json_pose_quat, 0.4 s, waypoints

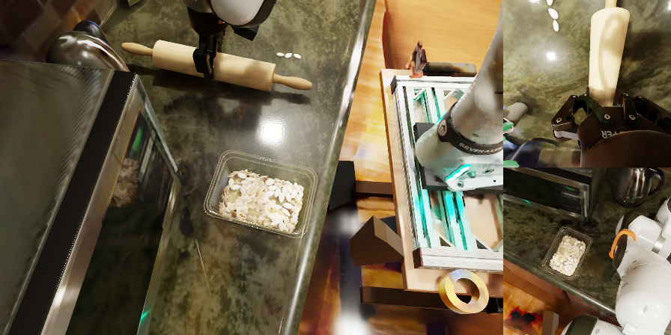R 543 -109 37, 5 -2 -100, 17 99 -1, 59. Camera 412 429 606, 5 -46 -89, -100 -8 -1
{"arm": {"position": [0.543, -0.109, 0.037], "rotation": [0.024, 0.086, 0.996, -0.007], "gripper": 0.059}}

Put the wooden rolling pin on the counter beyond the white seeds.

{"arm": {"position": [0.545, -0.109, 0.038], "rotation": [0.024, 0.085, 0.996, -0.003], "gripper": 0.019}}
